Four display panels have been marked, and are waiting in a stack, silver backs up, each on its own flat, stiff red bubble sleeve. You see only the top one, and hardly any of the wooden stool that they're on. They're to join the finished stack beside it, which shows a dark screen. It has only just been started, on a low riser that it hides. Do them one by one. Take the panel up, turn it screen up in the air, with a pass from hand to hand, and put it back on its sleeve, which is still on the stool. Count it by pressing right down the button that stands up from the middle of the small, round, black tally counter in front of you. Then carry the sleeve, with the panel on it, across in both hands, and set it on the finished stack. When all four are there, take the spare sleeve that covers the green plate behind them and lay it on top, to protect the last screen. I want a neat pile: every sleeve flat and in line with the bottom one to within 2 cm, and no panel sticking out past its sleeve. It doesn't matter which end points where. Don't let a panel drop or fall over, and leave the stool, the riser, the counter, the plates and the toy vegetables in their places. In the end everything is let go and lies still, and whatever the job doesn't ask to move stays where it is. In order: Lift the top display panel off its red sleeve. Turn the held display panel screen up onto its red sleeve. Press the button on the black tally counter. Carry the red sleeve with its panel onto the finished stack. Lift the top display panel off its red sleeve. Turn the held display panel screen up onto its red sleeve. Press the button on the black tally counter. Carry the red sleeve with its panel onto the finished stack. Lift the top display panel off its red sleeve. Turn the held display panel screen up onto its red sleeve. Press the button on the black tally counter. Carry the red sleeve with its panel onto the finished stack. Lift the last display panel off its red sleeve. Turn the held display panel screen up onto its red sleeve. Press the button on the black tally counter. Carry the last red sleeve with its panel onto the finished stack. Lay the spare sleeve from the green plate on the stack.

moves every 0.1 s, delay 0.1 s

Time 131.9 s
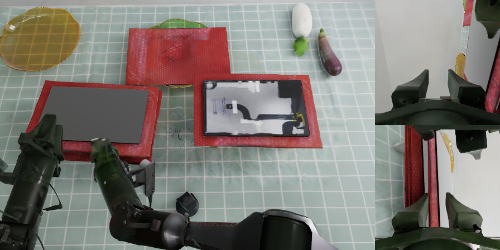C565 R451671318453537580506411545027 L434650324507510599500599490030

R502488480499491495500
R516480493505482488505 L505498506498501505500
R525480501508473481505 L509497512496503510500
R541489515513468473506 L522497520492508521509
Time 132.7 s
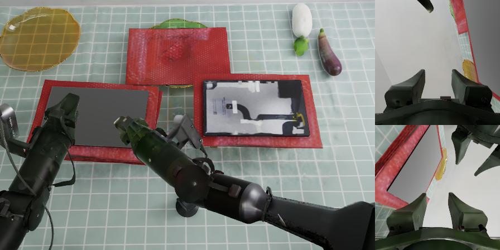C565 R472653324435540565460410515037 L447645332519524595464592484043

R573516531513478470500 L567515524486530536506
R574520531510480472505 L560519520489528532509
R548521517504486480500 L549515514493525523507
R548523517503486481500 L556516514492528521500
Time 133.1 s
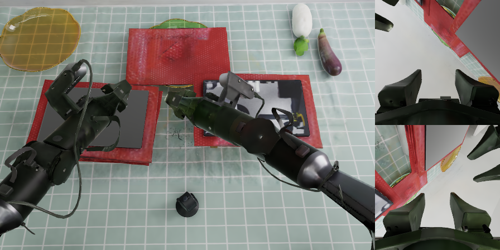C565 R497651337436548560434426489043 L467649340533546583428569491055

R554525521502485480500 L569517517493534521507
R568526529503482476500 L579520519495539523506
R572527532503479475507 L581523518498543522509
R572532533501476474507 L582525516500544519507
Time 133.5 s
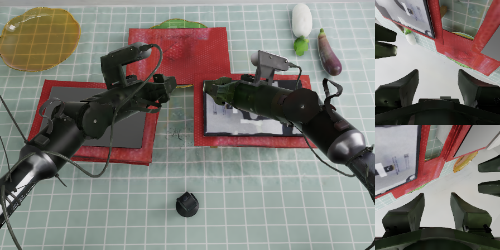C565 R518654347440557557421445473045 L490652346549559564416550519064

R569539530499470475507 L579525515504546515510
R566543528497466476500 L577526513506547511506
R554543520495468481505 L571527512509547506509
R544540514494472486500 L567528510511546503507
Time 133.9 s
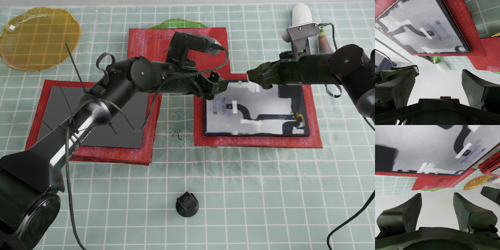C565 R543663361446572544420472447054 L517659352566566537430535563076

R524531504493481493500 L559529509515544498510
R510522497493489498500 L554529508517543495507
R499515493493495502500 L542526506515534494505
R496512492493497504500 L531523503511525495500
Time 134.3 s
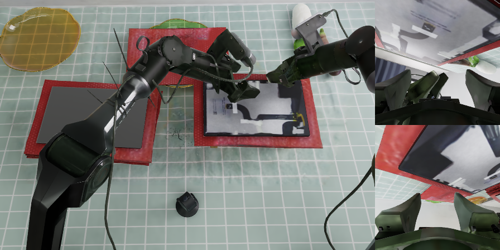C565 R553669365449579534428482433056 L537667357579560512471521593087

R495511492493498504500 L517515500505513497500
R495511492493498504500 L508509498501506499500
R495511493493498504500 L502505498
R495511493493498504500 L500504498
